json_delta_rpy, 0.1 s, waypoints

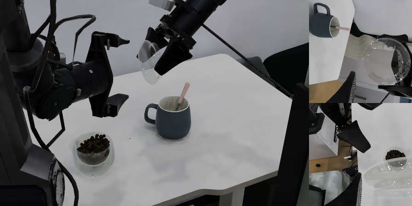R 272 -8 280, -8 76 -64, 98 -6 -19, 91. L 241 70 294, 55 -80 -25, 23 -14 96, 99. Camera -435 326 669, 76 -37 -53, -43 -90 0

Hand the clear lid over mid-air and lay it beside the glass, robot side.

{"right": {"position": {"x": 3.4, "y": 11.7, "z": 4.0}, "rotation": {"roll": 7.7, "pitch": 2.4, "yaw": -2.6}, "grip": 0.50}, "left": {"position": {"x": 3.5, "y": -3.8, "z": 3.5}, "rotation": {"roll": -0.8, "pitch": -0.5, "yaw": 0.2}, "grip": 1.00}}
